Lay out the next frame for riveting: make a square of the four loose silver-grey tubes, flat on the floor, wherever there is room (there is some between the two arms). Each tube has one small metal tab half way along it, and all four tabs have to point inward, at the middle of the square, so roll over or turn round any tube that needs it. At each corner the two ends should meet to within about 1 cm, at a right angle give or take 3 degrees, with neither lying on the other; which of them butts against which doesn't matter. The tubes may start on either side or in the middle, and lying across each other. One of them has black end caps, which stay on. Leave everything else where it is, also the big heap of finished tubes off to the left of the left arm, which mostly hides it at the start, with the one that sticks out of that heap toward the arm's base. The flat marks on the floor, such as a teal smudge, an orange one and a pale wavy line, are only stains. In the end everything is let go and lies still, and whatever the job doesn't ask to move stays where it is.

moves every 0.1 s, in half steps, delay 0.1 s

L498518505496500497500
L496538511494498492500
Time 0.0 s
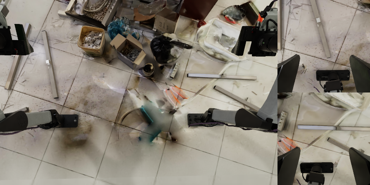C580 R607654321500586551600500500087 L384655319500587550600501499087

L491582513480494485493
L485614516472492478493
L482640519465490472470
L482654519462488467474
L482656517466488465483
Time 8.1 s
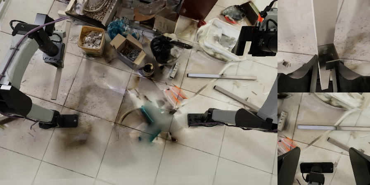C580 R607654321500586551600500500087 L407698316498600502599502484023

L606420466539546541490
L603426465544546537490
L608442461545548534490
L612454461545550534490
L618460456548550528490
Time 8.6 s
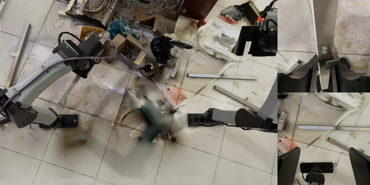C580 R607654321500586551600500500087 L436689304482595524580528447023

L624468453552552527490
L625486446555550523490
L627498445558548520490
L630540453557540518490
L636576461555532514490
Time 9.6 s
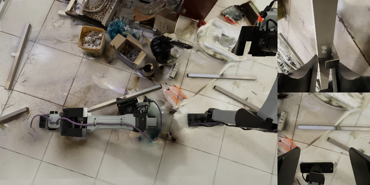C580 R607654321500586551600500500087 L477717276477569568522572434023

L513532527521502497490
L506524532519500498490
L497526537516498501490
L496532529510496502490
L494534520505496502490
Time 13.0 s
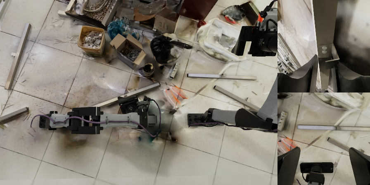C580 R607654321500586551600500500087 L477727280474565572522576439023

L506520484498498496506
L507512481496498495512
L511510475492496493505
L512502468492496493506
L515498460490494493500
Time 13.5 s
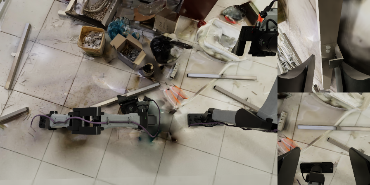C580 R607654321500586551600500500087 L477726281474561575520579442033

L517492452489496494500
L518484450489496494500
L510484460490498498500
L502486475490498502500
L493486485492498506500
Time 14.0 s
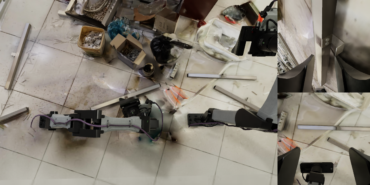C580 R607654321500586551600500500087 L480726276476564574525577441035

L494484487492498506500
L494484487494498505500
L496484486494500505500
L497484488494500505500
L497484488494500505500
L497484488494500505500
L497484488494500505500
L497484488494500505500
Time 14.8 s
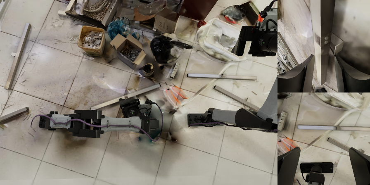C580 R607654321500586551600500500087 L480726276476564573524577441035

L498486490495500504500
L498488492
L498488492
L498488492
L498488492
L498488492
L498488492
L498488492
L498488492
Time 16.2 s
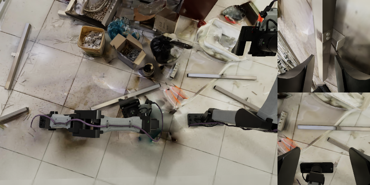C580 R607654321500586551600500500087 L479725275474565571524576439035

L501496497
L501498497
L501498497
L501498497
L501498497
L501498497
L501498497
R518512496498520501500 L493446494492502502500
R538524491496540502500 L483396492483502506500
R564552472490566502500 L456370514471486498500
R586564453488586503500 L433356542461472487500
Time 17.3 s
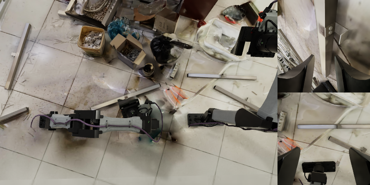C580 R609657321503588547600501492087 L478721274471567568521574436035

R597572437487600506493 L389376569453454484506
R597574433488606508493 L359408585449444486506
R591580431489610510481 L344438577447444485513
R587582431490610511485 L351454563447446481509
R579582432493610514479 L374460565455450461509
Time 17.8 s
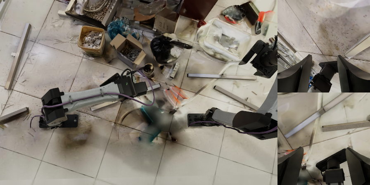C580 R626675307519595525576502435071 L456701290462585536554552434047

R576582431496610515487 L392462572467452447500
R570584432499608516492 L393460569475454441500
R567586436499608518500 L397462568484456437500
R564590439503606521500 L391454551491458442500
R563598442504604522500 L388444539496460449500
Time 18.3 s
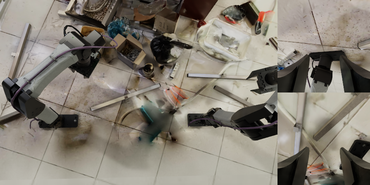C580 R640693292518598506516503401055 L428692306478598503589521459053

R552608441506598526500 L412448523503470459500
R542612439507590525500 L434452515509478467500
R519598456506564522500 L472464506511492475500
R501580473504542518500 L497472504511502482500
R494546496503522512500 L513496514509502487500
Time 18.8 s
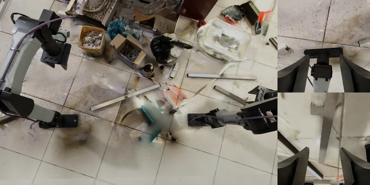C580 R649713278505600499460501408055 L410687311495600497598504483053

R495524503503512507500 L516516526510498489500
R496510500503508505500 L514516526511498490500
R490508498501506506500 L512516525510498493500
R487508495500506509500 L510514522510498493500
R484508494500506509500 L510514522508498494500
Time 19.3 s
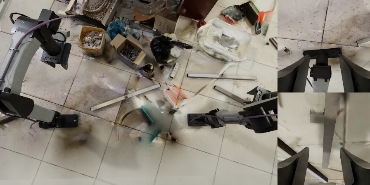C580 R650717279505600500456502410055 L411687311497600497598502482053

R484508494500506509500 L509514520508498494500
R484508494500506509500 L509514520508498494500
R484506494500504509500 L509514520508498494500
R484506494500504509500 L509514520508498494500
R484506494500504509500 L509514520508498494500
R484506494500504509500 L508510518508498494500
R484506494500504509500 L507506515506498495500
R484506494498504510500 L505502511505500496500
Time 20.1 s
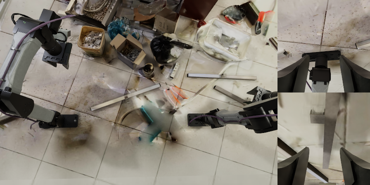C580 R650717279505600501456503410055 L411688313498600499598501482053

R486506493497504508500 L503502507
R487504495499502507500 L503500505
R487502495499502507500 L502500504
R489502496498502505500
R489500496498502505500
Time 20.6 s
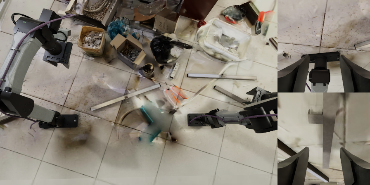C580 R650718279503600501454502411055 L412688313499600500598501483053

R489500496
R489500496
R489500496
R489500496
R489500496
R491502495
R494502496
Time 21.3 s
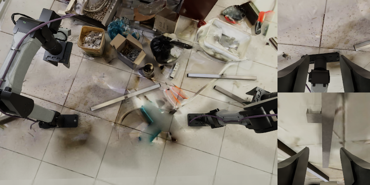C580 R649718279502600500454501411055 L412688314500600501598500483053

R496502497
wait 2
R508518498501500497500
R518534501
R518548501502500495494
R521552503503500492494
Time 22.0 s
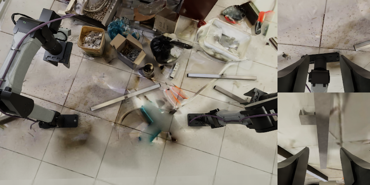C580 R647721278498600499453498412054 L412688314500600501598500483053

R518544505503498492500
R518536505503498492500
R521522508503498492500
R521510508504498489500
R521504508504498489500
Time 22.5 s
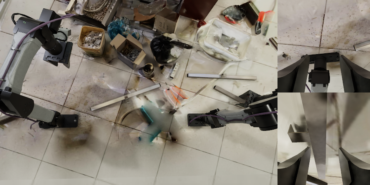C580 R646729277496600498452497412050 L412688314500600501598500483053

R519502507505498491500
R518500505503498492500
R518498505503498492500
R519498507503498492500
R516498506503498492500
R517498508503498492500
R516498506503498492500
R518498505503498492500
R518498505503498492500
R517498508503498492500
R517498508503496492500
R517498508503496492500
R517498508503496492500
R517498508503498492500
R517498508503498492500
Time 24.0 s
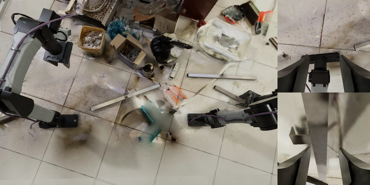C580 R647729277497600499452498412050 L412688314500600501598500482053

R516498506503498492500
R513498505501498493500
R513498505502496495500
R513498505502498495500
R513498505502498495500
R513498505502498495500
R513498505502498495500
R513498505502498495500
R511498506502498495500
R513498505502498495500
R511498506502498495500
R511498504502498495500
R511498504
R511498504
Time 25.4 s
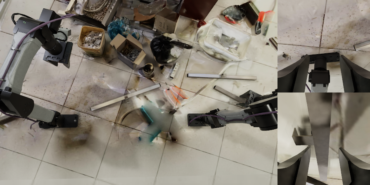C580 R648729277499600499452499412050 L412688314500600501598500482053

R509498505
R509498505
R508498503
R508498503
R506498504
R506498504
R506498504
R505498502
R505498502
R505498502
R505498502
R505498502
R504498503
R504498503
R504498503
R503498501
R503498501
R503498501
R503498501
hold
R503498501499498498460
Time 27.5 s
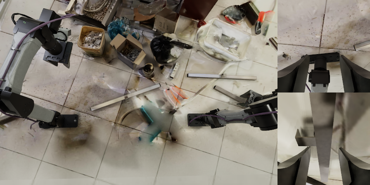C580 R649729278500600500452500412050 L412688314500600501598500482053

R503498501500498500460
R503498501500498500467
R503498501500498500481
R503498501500498500481
R503498501500498500481
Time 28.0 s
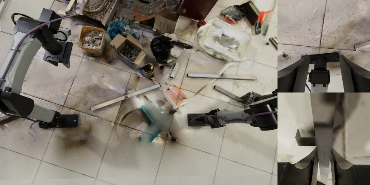C580 R649729278500600500452500412020 L412688314500600501598500482053

hold
hold
hold
hold
hold
hold
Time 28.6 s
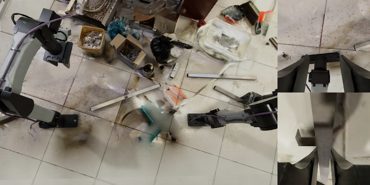C580 R649729278500600500454500411020 L412688314500600501598500482053

hold
hold
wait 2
R475460498498498505490
R454422497495496513490
R433388503496488511490
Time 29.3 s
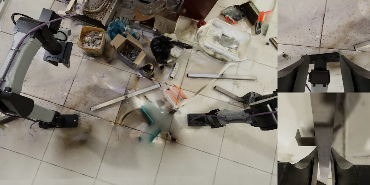C580 R648728278499600499454499411020 L412688314500600501598500482053

R418368509497480504490
R383376515499466503490
R356392514497458504490
R339414509498446505490
R336424503497442504490
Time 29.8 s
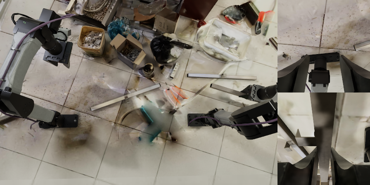C580 R633706283501600501475501403020 L412688314500600501598500482053

R343440494499438503490
R351450488501436502490
R365472470497436504490
R374488457494436505490
R389496450493436503490
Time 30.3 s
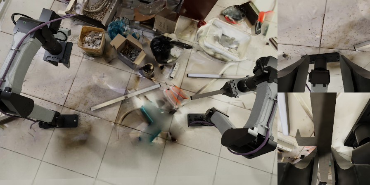C580 R603695285501600503526503404020 L412688314500600501598500482053

R398500446495438503490
R412502444495440503490
R421504444496442500490
R429508443494442501490
R434510443495442498490
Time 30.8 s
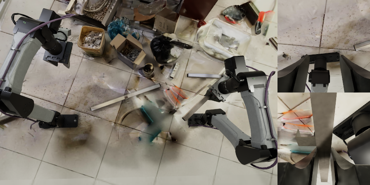C580 R583693278499600504571503430020 L412688314500600501598500482053

R437516441491444495490
R439522440489446492490
R432528448496448495490
R421532457504448505490
R418540452508448507490
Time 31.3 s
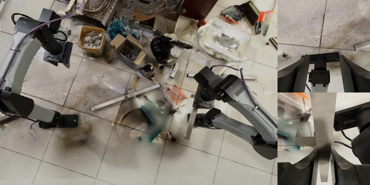C580 R568694267500600499596500471020 L412688314500600501598500482053

R418546441509448509490
R424558423506448508490
R426570413504448509490
R445584406502452508490
R458596405500454504490
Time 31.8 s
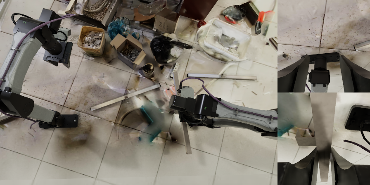C580 R555704250498600500598502518020 L412688314500600501598500482053

R474588430502470504490
R480576456502482504490
R487558482501496506490
R497548493500502504490
R500534496
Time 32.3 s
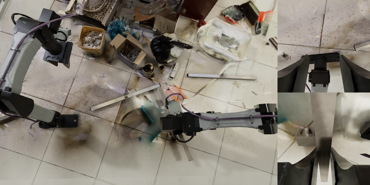C580 R552718239501600499593500538020 L412688314500600501598500482053

R501522497
R498514501
R501512506503506501490
R505512506502506499490
R504512505502506499490
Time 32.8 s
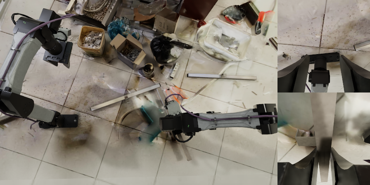C580 R551720239500600499593501538020 L412688314500600501598500482053

R506512504
R506512504
R504512505
R504512505
R504512505
R506512504
R506510504
R505510502
R504508503
R504508503
R504508503
R505508502
R505508502
R505508502
R505508502
R505508502
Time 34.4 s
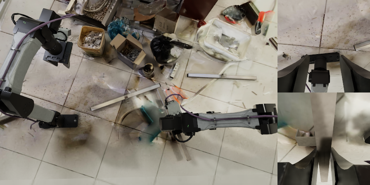C580 R551720239500600499593501537020 L412688314500600501598500482053

R504506503
hold
hold
hold
hold
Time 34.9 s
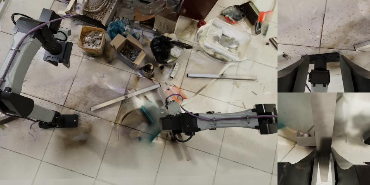C580 R552721239500600499593500536020 L412688314500600501598500482053

hold
R501510502
R503520501
R502528504
R497528504
R492524506
R490518507
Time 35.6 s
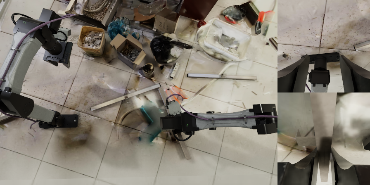C580 R553725239501600499594500535020 L412688314500600501598500482053

R492514506
R494514507
R496514506
R497514508
R498510505
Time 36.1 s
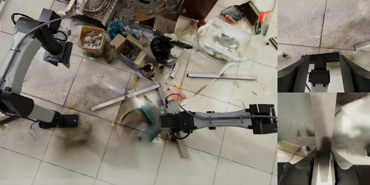C580 R552728240500600499594501533020 L412688314500600501598500482053

R500506504
R501504502
R501504502
R501504502
R503504501
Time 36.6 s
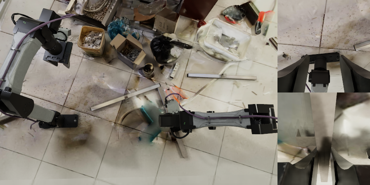C580 R551729241499600499594501533020 L412688314500600501598500482053

R503504501
R503502501
R503502501
R503502501
R503502501
R503502501
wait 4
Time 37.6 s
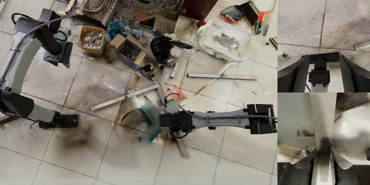C580 R551729241500600500594500535020 L412688314500600501598500482053

hold
hold
R499500498498502501514
R499500498498502501514
R499500498498502501513
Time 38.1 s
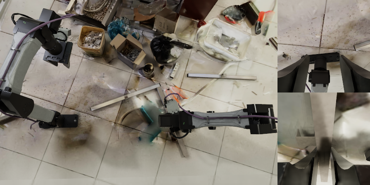C580 R551729241500600500593500536026 L412688314500600501598500482053

hold
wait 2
R522468505502486495500
R543436513501468488500
R554410550508456489500
R554398587515448493500
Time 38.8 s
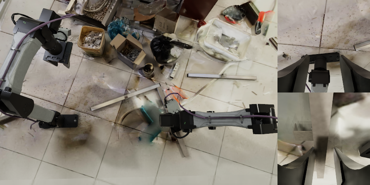C580 R553725242501600500591499542033 L412688314500600501598500482053

R574418611516446488500
R594438622518440481500
R610458619515436475505
R612466613511434475505
R616478598506434475510
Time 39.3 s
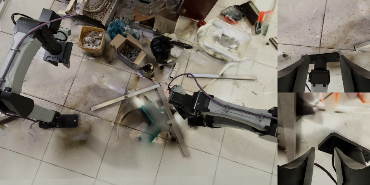C580 R565714263504600505579494561036 L412688314500600501598500482053

R622490587499432474507
R610492590504434480511
R600494597508434485507
R591480605515434491508
R586468614519434493505
